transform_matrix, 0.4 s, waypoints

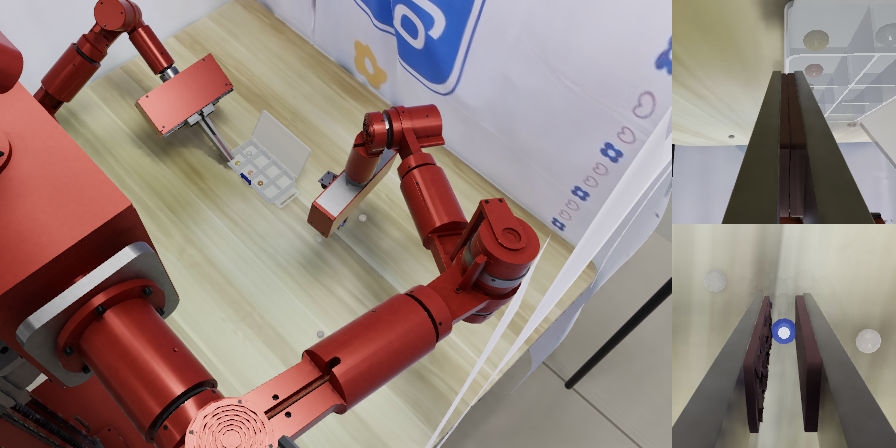R 405 -102 45, -2 20 -98, 99 14 1, 10. L 353 149 37, 1 -80 -60, 100 0 2, 0. Camera -7 -528 1024, 35 37 -86, 73 -69 0
right matrix: -0.135 0.991 -0.017 0.405 0.970 0.136 0.202 -0.102 0.202 0.010 -0.979 0.045; gripper: 0.010
left matrix: 0.020 1.000 0.013 0.353 0.602 -0.002 -0.798 0.149 -0.798 0.024 -0.602 0.037; gripper: 0.000

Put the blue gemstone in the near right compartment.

right matrix: -0.014 1.000 0.017 0.376 0.971 0.009 0.238 0.028 0.237 0.020 -0.971 0.050; gripper: 0.003
left matrix: 0.013 1.000 0.010 0.352 0.628 -0.001 -0.778 0.152 -0.778 0.017 -0.628 0.033
